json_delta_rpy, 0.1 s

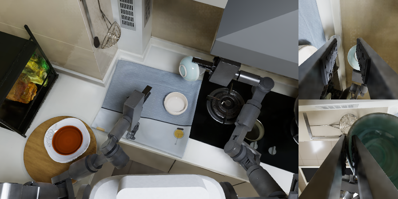R 606 -196 291, 34 94 4, -2 4 -100, 6. L 493 8 237, 83 -48 -30, 27 -13 95, 25. Camera 12 32 1244, 40 -3 -92, -2 -100 2

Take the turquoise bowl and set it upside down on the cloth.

{"right": {"grip": 0.00}, "left": {"position": {"x": 1.1, "y": -3.0, "z": 0.2}, "rotation": {"roll": 0.0, "pitch": -0.1, "yaw": -0.7}}}
